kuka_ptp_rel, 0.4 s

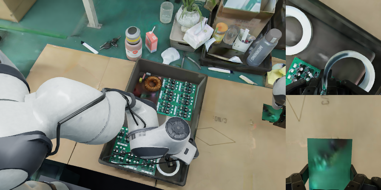R joints -30 18 9 -120 -6 138 -103, 539 -512 137, 0 0 -100, 100 -7 0, 75. L joints -20 17 -33 -140 19 151 -6, 282 -90 67, -1 0 -100, -88 -47 1, 10. Camera 76 -46 974, 45 11 -89, 25 -97 0

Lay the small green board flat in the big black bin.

R: PTP_REL {A1 0.21, A2 -0.01, A3 -0.20, A4 0.04, A5 -0.11, A6 0.04, A7 -0.04}
R: GRIP(35.4)
L: PTP_REL {A1 -0.19, A2 0.03, A3 0.21, A4 -0.11, A5 -0.02, A6 0.18, A7 0.00}
L: GRIP(0.0)
